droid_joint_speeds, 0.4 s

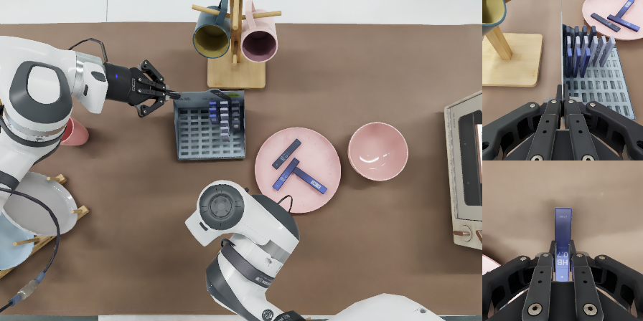R joints 20 20 26 -112 -10 128 -122, 420 20 35, -3 -3 -100, 8 100 -3, 17. L joints -1 29 -12 -91 -52 117 108, 681 155 130, 1 -77 -63, -100 -1 0, 3. Camera 439 -1 854, 12 0 -99, -1 -100 0

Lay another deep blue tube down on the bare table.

[0.01, 0.05, -0.01, 0.00, -0.03, 0.03, 0.01, 1.00, 0.00, 0.00, 0.00, 0.00, 0.00, 0.00, 0.00, 1.00]
